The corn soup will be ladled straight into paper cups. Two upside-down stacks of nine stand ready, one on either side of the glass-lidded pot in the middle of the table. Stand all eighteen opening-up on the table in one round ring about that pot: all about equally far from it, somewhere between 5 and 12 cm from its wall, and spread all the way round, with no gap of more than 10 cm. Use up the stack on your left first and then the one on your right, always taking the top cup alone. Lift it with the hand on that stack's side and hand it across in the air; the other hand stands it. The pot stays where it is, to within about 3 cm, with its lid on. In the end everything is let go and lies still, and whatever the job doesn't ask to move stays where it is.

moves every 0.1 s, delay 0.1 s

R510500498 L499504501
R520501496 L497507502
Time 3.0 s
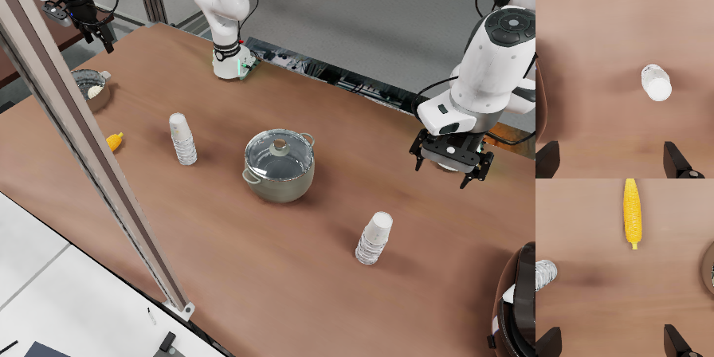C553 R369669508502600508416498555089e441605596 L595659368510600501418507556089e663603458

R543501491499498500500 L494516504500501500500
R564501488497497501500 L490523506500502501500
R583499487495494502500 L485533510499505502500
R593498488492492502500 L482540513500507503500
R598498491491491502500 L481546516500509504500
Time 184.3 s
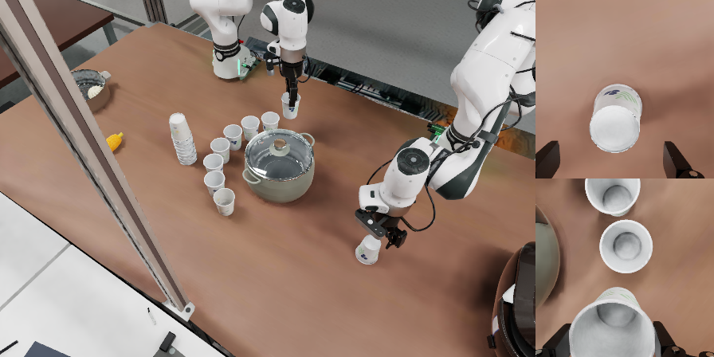C553 R523729515501600497490503599072e466603604 L582745378501600500438500578089e651610447

R501504497504502500490 L497506498
R501504498504501500490 L498504498
R501503499 L498502498
L498500498
L499499498
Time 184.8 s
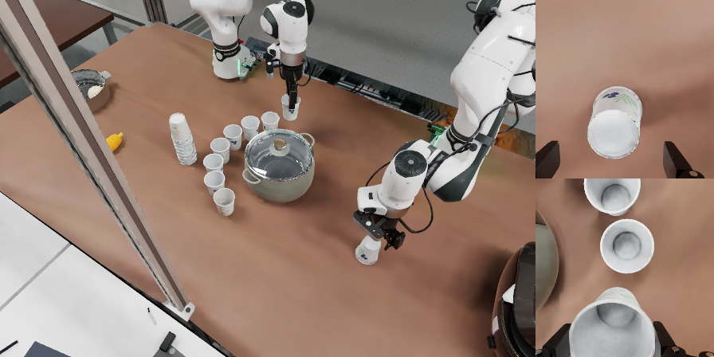C553 R524730513501600500492500600072e466604601 L582747378501600500438500578089e650610446

R499499502
R499498502
R498498502
R498498502
R498498501
R498498501
R498498501
R498498501
R498498501
R498498501
R498499502
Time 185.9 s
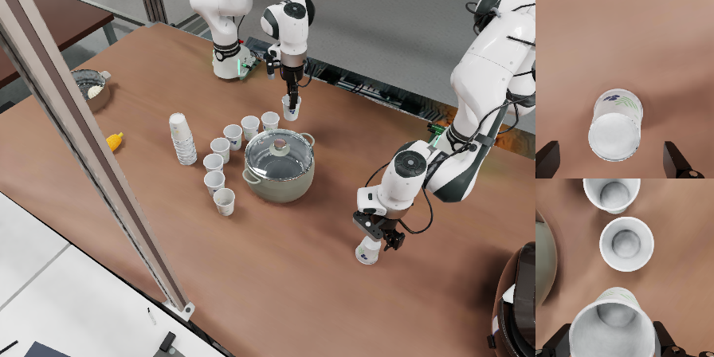C553 R524730514501600500491500600072e466604600 L581747377501600500438501578089e650611446

R498500502
R498501502
R499502502
R499502502
R499501501
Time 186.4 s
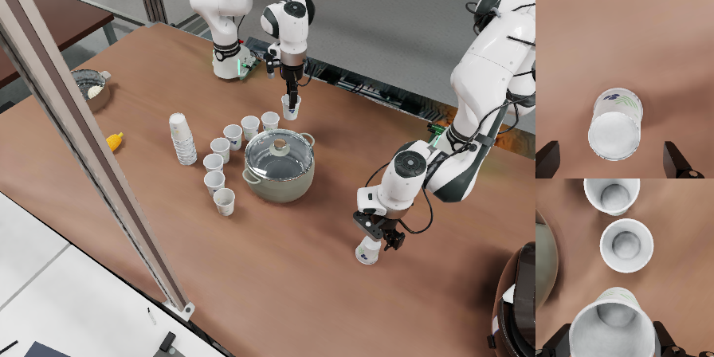C553 R524730514500600500491500600072e466604601 L582747378501600500438500578089e650611446

hold
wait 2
R502508500 L500501501
R502517501 L500503501
R504531501 L500508501
R505543500 L500513501
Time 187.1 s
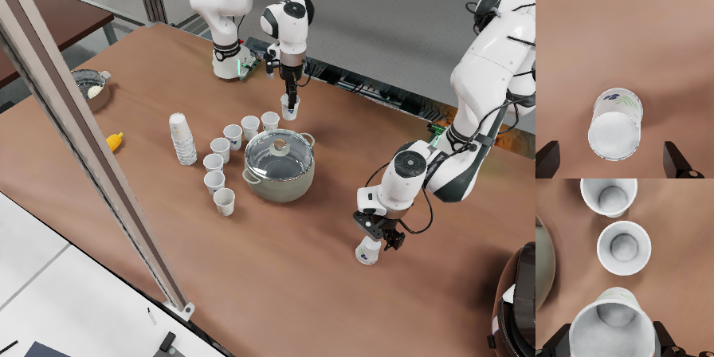C553 R522732515499600499492501600072e466604600 L582747378501600500438500578089e649611445

R508549499 L500517501
R510551499 L500521500
R511546497502500497490 L499521499
R511539497502500497490 L499521499
R510531496502500497490 L499520499
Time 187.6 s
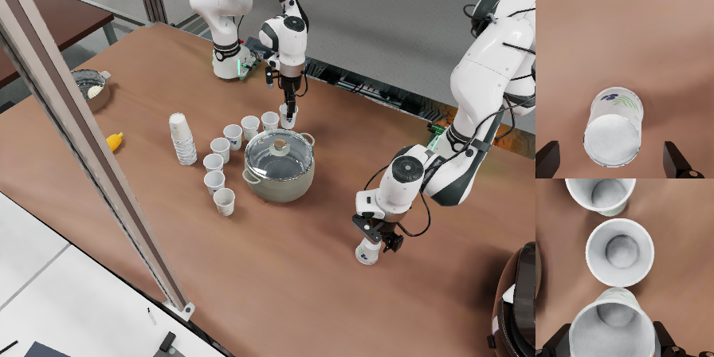C553 R522746516498600498491502600072e465606592 L582752378502600501438500578089e648612444

R509525497 L499519498
R509521496 L499517498
R509520496 L499515498
R509520497 L498512499
R508520497 L498510499
